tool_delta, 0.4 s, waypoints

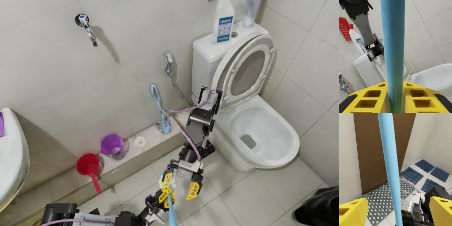R -5 656 138, -34 23 -91, -93 -20 30, 63. L -33 817 172, 72 -29 63, 68 46 -57, 11. Camera 1368, -4 84 55, 100 5 0

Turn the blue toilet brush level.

R500500500500500500499 L522501516498506493489
